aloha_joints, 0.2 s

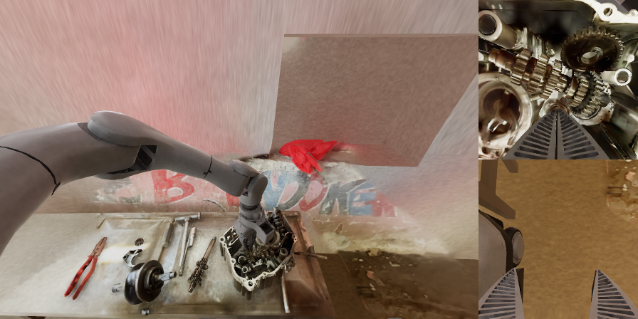R joints -94 -19 20 -119 8 -71 20, 150 -410 -120, 14 0 -99, -1 -100 0, 119. L joints -39 14 121 -91 -14 23 -55, 438 -13 57, -1 0 -100, -64 77 0, 0. Base. Camera 42 23 721, 84 0 -54, 0 -100 0
[-0.681, 0.244, 2.115, -1.594, -0.240, 0.406, -0.966, 0.00, -1.644, -0.334, 0.343, -2.084, 0.137, -1.237, 0.344, 0.99, 0.000, 0.000, 0.000]

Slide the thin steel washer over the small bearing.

[-0.691, 0.248, 2.111, -1.610, -0.245, 0.411, -0.973, 0.00, -1.644, -0.334, 0.343, -2.084, 0.137, -1.237, 0.344, 0.99, 0.000, 0.000, 0.000]
